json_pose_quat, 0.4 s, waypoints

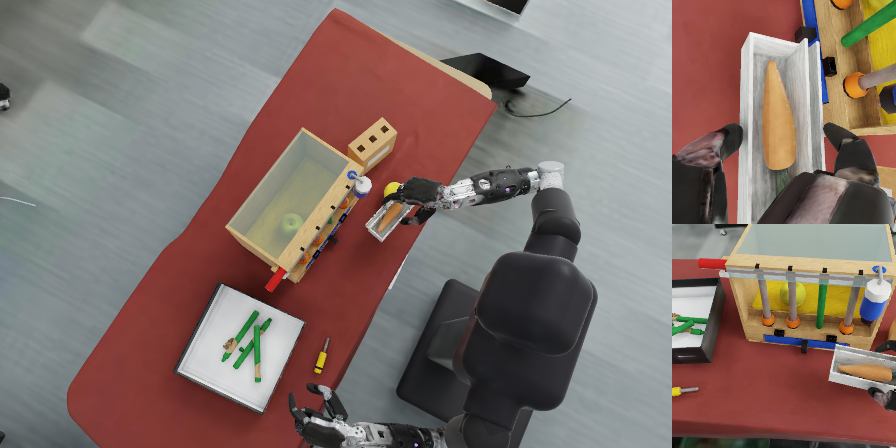R 331 -188 109, 50 35 -79, 86 -28 42, 63, tips 20 -4 141, 23 82 146, 4 36 87, -12 31 84, -31 30 83. L 353 311 243, 84 -50 -21, 54 71 46, 36, tips 14 15 141, 13 74 147, 15 37 84, 30 31 80, 47 27 75. Camera 324 192 1409, 10 -21 -97, -91 -42 0
{"right": {"position": [0.331, -0.188, 0.109], "rotation": [0.024, 0.732, 0.599, 0.322], "gripper": 0.063, "thumb": [0.020, -0.004, 0.141], "index": [0.023, 0.082, 0.146], "middle": [0.004, 0.036, 0.087], "ring": [-0.012, 0.031, 0.084], "little": [-0.031, 0.030, 0.083]}, "left": {"position": [0.353, 0.311, 0.243], "rotation": [0.627, 0.381, 0.679, -0.014], "gripper": 0.036, "thumb": [0.014, 0.015, 0.141], "index": [0.013, 0.074, 0.147], "middle": [0.015, 0.037, 0.084], "ring": [0.030, 0.031, 0.080], "little": [0.047, 0.027, 0.075]}}

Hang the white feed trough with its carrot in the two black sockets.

{"right": {"position": [0.390, -0.073, 0.105], "rotation": [0.007, 0.692, 0.642, 0.329], "gripper": 0.017, "thumb": [0.020, -0.005, 0.141]}, "left": {"gripper": 0.042, "thumb": [0.014, 0.016, 0.141], "index": [0.013, 0.074, 0.146]}}
